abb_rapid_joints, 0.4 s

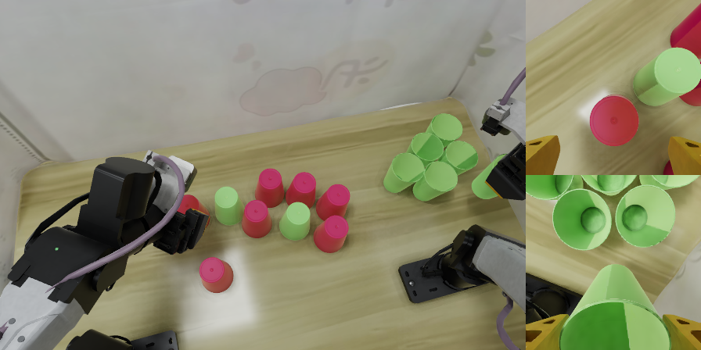R joints -37 58 60 -89 -6 -62, 121 -379 171, 12 5 -99, 43 -90 0, 58. L joints -35 58 39 -38 3 4, 213 152 123, 43 -36 -83, -64 -77 0, 69. Camera -5 61 713, 37 -10 -92, -25 -97 0
T_ROB_R: MoveAbsJ [-36.9,57.8,59.9,-88.5,-6.0,-61.8], vmax, fine, tool0;
T_ROB_R: g_MoveTo 58.1;
T_ROB_L: MoveAbsJ [-34.6,57.7,39.4,-37.8,3.5,4.3], vmax, fine, tool0;
T_ROB_L: g_MoveTo 69.1;

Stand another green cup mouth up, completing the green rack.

T_ROB_R: MoveAbsJ [-35.6,57.1,53.7,-82.7,-5.9,-60.5], vmax, fine, tool0;
T_ROB_R: g_MoveTo 48.1;
T_ROB_L: MoveAbsJ [-34.7,60.3,36.3,-31.7,3.7,4.4], vmax, fine, tool0;
T_ROB_L: g_MoveTo 69.8;
